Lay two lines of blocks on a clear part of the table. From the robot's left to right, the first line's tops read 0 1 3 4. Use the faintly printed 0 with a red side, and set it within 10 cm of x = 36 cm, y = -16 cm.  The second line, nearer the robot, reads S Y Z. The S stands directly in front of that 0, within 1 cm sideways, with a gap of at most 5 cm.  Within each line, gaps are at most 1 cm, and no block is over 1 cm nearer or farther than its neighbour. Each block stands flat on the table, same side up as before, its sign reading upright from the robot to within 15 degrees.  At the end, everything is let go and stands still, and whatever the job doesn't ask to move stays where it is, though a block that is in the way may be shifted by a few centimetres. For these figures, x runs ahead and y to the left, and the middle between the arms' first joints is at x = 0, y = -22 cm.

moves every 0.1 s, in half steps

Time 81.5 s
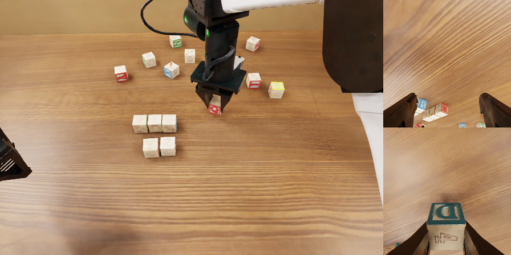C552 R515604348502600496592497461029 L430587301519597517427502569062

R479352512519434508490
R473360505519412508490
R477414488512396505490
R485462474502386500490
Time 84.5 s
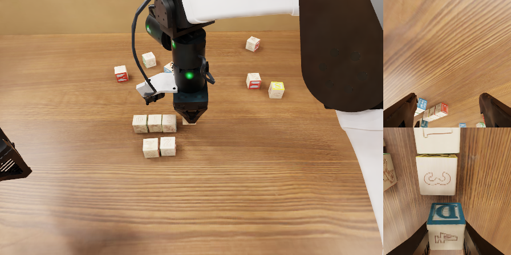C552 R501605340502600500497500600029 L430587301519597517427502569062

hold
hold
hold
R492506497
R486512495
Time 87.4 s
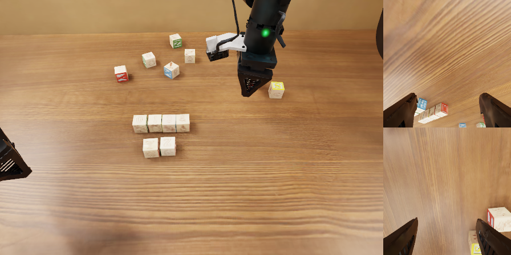C552 R534593355492600497510504599061 L430587301519597517427502569062

R642478569507504509500
R628488566507504507500
R594496544506502505500
R565494533506500505500
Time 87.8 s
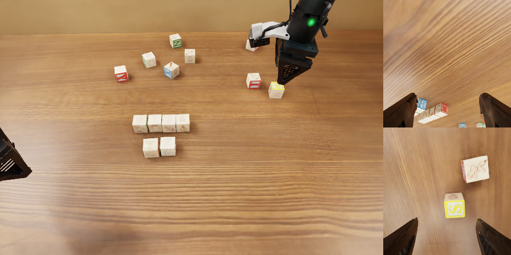C552 R554594363489599499517503599061 L430587301518597517427502569062

R534512520504498502500
R519534514
R501534506502494496500
R492530495497490490500
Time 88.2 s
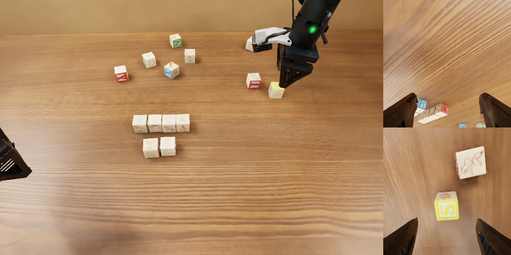C552 R556598365489599500516502599061 L430587301518597517427502569062

R494514495499492490500
R500504500501494492500
R506500501501496494500
R510496501
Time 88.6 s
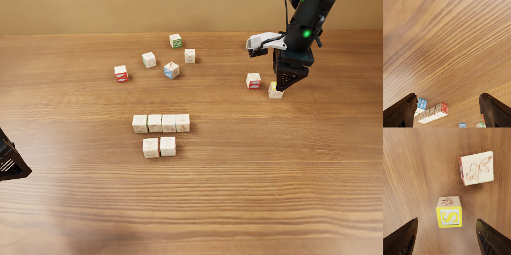C552 R554600365491600499514502599061 L430587301519597517427502569062

R510496501
R510496501
R508496501
R506496503
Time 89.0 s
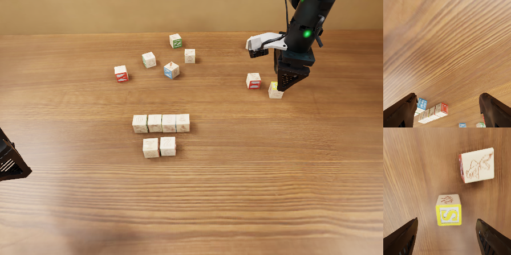C552 R555600365492600499513502599061 L430587301518597517427502569062

R504496502
R502496504
R502496504
R502496504
R500496504
R500496504
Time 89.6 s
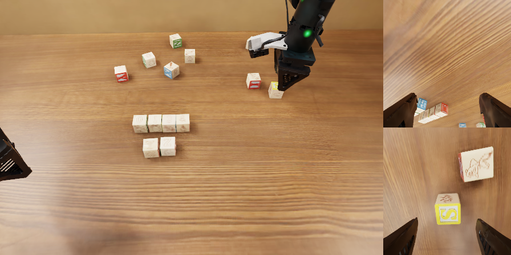C552 R555600365493600500513501599061 L430587301518597517427502569062

hold
hold
hold
hold
R494524499500492500500
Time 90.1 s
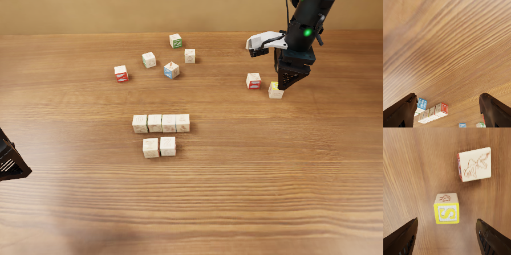C552 R555599365493600500512501599061 L430587301518597517427502569062

R490546497500484500500
R493556493498488500500
R494558483494492501500
R494542483494496501500
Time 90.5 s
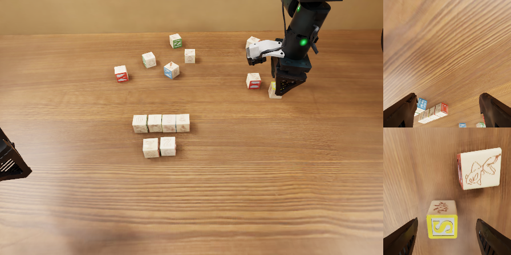C552 R555605366493600501508500600061 L430587301518597517427502569062

R494526485
R493516487
R493514489
R493514489
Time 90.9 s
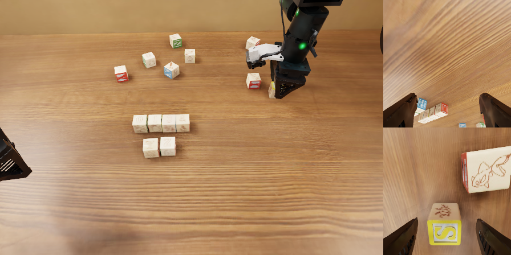C552 R555607366493600500508501600061 L430587301518597517427502569062

R493510491
R495506493
R494502497
hold
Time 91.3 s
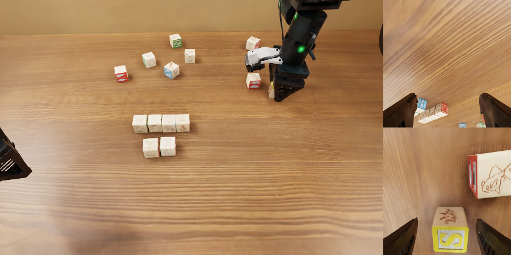C552 R555608365493600498507502600061 L430587301518597517427502569062

hold
hold
R500498502500500500460
R500498502500500500460
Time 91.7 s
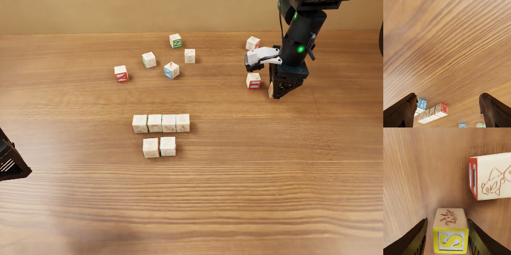C552 R554608364492600498507502600035 L430587301518597517427502569062

R500498502502500500477
R502498502502500500489
R502494502502500500489
R500488500500500500489
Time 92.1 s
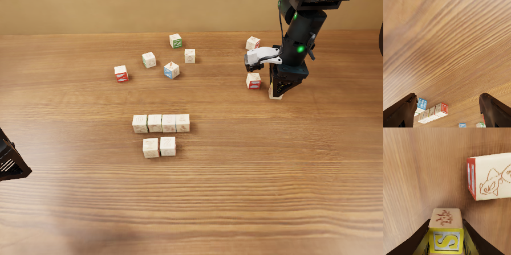C552 R554608365492600499507502600029 L430587301518597517427502569062

R501458510506500501490
R500426520512500499490
R497386524516502500490
R494358519520504500490
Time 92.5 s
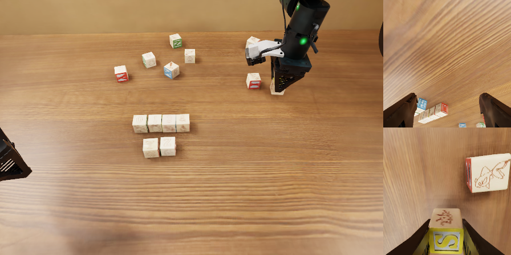C552 R554602364492600497507503600029 L430587301518597517427502569062

R473374487514506499490
R456396459506508499490
R419430449508508501490
R393460448512508501490
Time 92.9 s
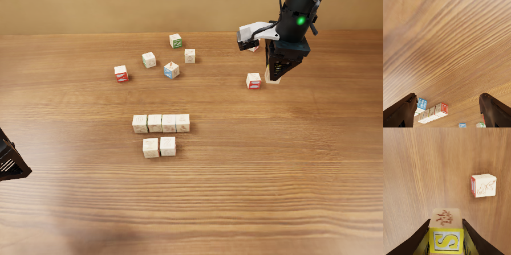C552 R544591359492600500506501600029 L430587301518597517427502569062

R378476441510508501490
R373474430508508501490
R377470429506508501490
R379466429508508501490
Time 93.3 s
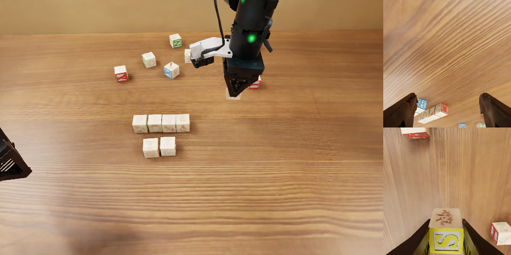C552 R520592347491600500501500600029 L430587301518597517427502569062

R378484435506508501490
R376502439502508498490
R378494435500508496490
R380486433500508496490
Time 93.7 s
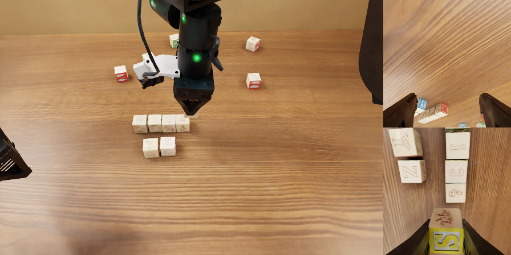C552 R497592333492600499497501600029 L430587301518597517427502569062

R378486435502508498490
R376490439504508500490
R385502446504508498490
R397510451504508498490
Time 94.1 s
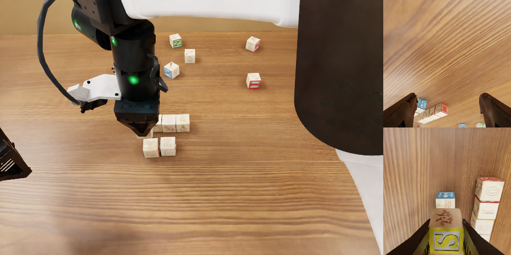C552 R475592320491600498494501600029 L430587301518597517427502569062

R429512470504508498490
R453506485504508498490
R482526502504508498490
R497548510504508498490
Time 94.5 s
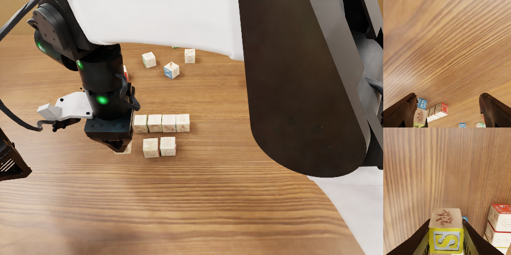C552 R467596316491600498494501600029 L430587301518597517427502569062

R505554511502506496490
R514552505501506492490
R509536507503504494490
R509526509503504494490
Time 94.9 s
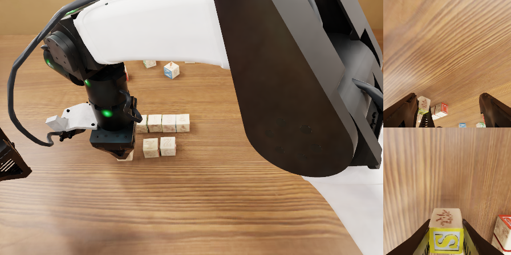C552 R467603316492600498494502600029 L430587301518597517427502569062

R509518507503504494490
R507514509502504496490
R507508509502504496490
R507508507502504496490
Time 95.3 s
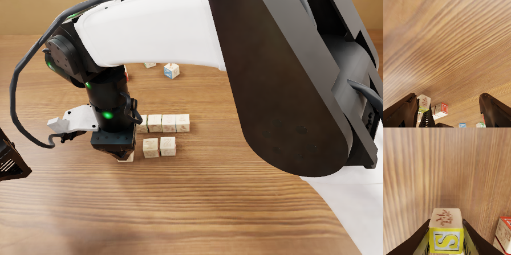C552 R467604316492600498494502600029 L430587301518597517427502569062

R507508507502504496490
R507508507502504496490
R507506507502504496490
R508506505
R506504505
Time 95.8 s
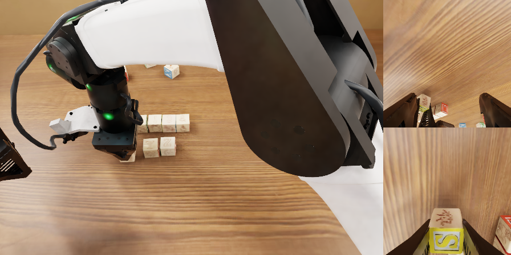C552 R468605316494600499495501600029 L430587301518597517427502569062

R504502504
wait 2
R505504509
R512508515
R518512518
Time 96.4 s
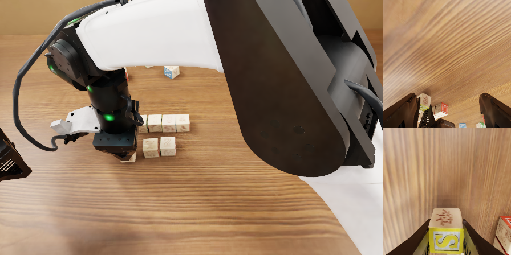C552 R468606317494600499496500600029 L430587301518597517427502569062

R524512525
R522508524
R516506520
R511504511
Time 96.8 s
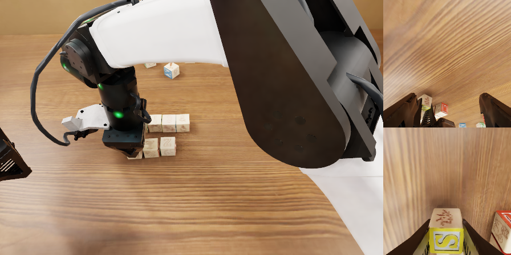C552 R470607320494600499497501600029 L430587301518597517427502569062

R507502507
R506502505
R505502507
R504500504
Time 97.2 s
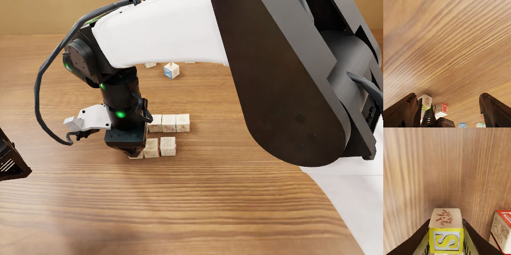C552 R471607320494600499496501600029 L430587301518597517427502569062

hold
hold
hold
hold
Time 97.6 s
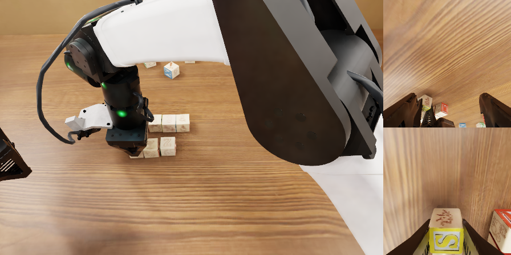C552 R471607321494600499495501600029 L430587301518597517427502569062

R498502500500502502533
R498504500500502502533
R500498498500502500520
R498490500
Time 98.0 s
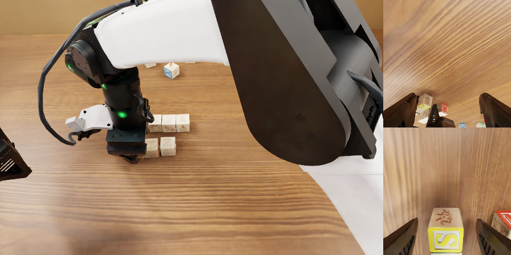C552 R471608321494600499495500600061 L430587301518597517427502569062

R494454503502500504500
R487418509505500509500
R485374512509502513500
R484338514514502520500
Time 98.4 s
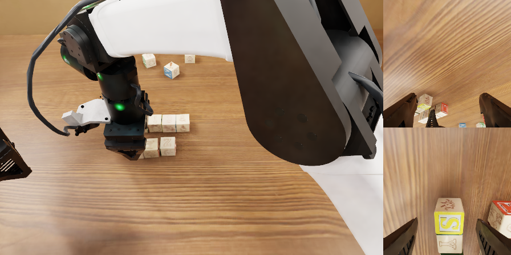C552 R472602320496600497495502600061 L430587301518597517427502569062

R519358506511506513500
R550386499507508509500
R572424508507514511500
R579456512507516511500
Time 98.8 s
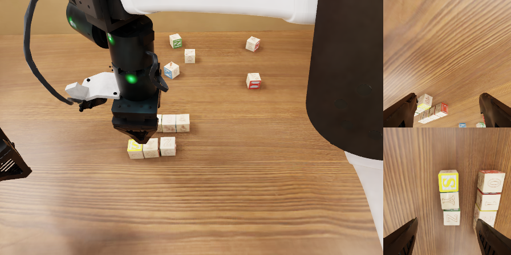C552 R481589321493600500500500600061 L430587301518597517427502569062

R561468512507514511500
R542466504507510509500
R519458496502504502500
R507450495496502498500
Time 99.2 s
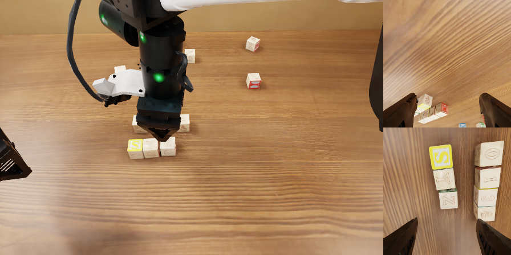C552 R489589321495600499506501600061 L430587301518597517427502569062

R500452500
R487462513505502507500
R491482507
R493484505
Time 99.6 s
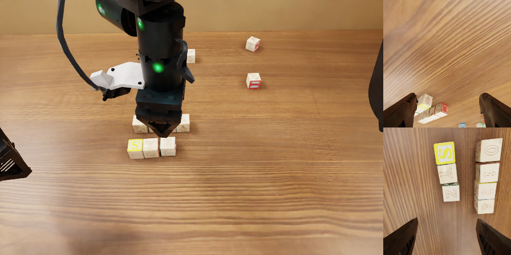C552 R489585321495600499506501600061 L430587301518597517427502569062

R493484505
R493484505
R493484505
R496490504
R498494500
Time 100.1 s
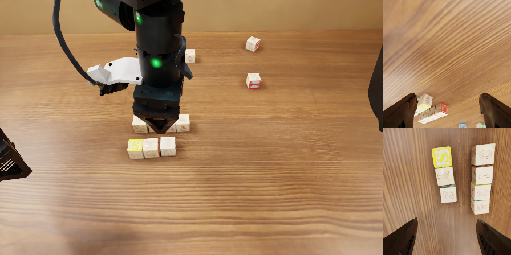C552 R488584322493600500506500600061 L430587301518597517427502569062

hold
hold
hold
hold
hold
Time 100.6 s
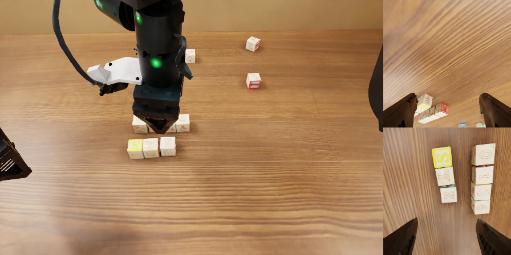C552 R488584322493600500506500600061 L430587301518597517427502569062

hold
hold
hold
hold
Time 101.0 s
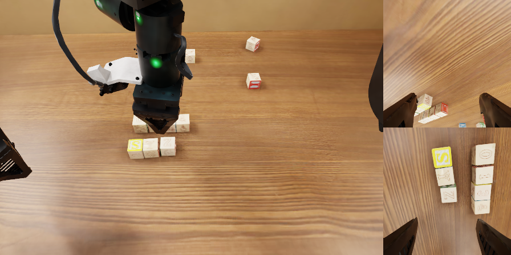C552 R488584322493600500506500600061 L430587301518597517427502569062

hold
hold
hold
hold
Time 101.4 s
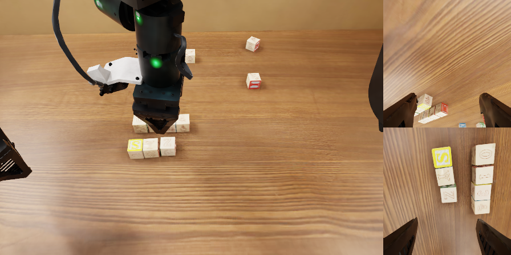C552 R488584322493600500506500600061 L430587301518597517427502569062

hold
hold
hold
hold
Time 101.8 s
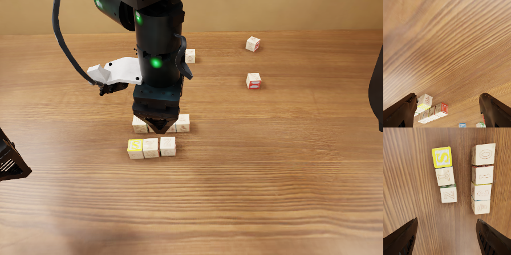C552 R488584322493600500506500600061 L430587301518597517427502569062

done
